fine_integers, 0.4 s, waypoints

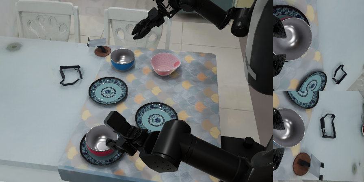R 545 -345 150, 72 27 -64, 31 -95 -5, 36. L 531 244 123, 59 -52 -62, -43 -85 31, 31. Camera 343 879 995, 11 -70 -70, -99 -15 0
54517,-34484,15042,-26624,-3941,-12339,3551,53110,24370,12316,24411,-3996,10123,3071

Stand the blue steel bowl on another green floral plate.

62265,-34318,9249,-27173,-4291,-10184,3433,40742,22617,13024,23818,756,9335,3213
